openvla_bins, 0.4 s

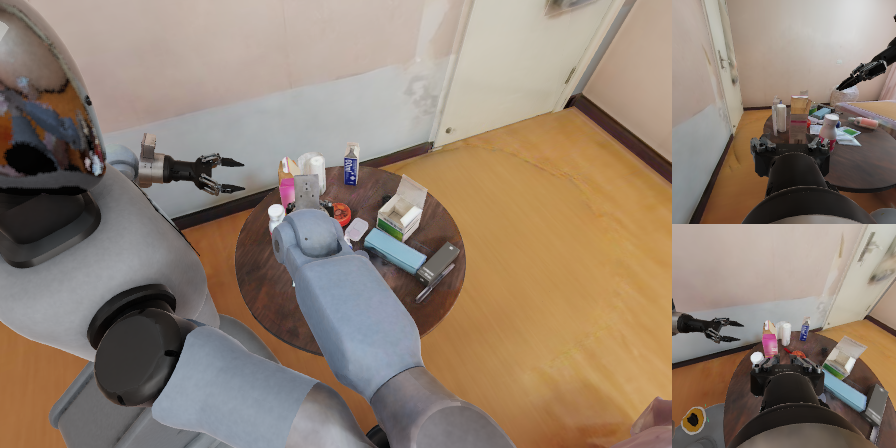R -55 -46 865, -4 -23 97, 100 -4 4, 23. L -246 -125 1032, 94 6 35, 17 79 -59, 85. Camera 870, -1 -60 -80

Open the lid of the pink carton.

81 86 159 97 127 123 0 154 150 129 131 140 127 194
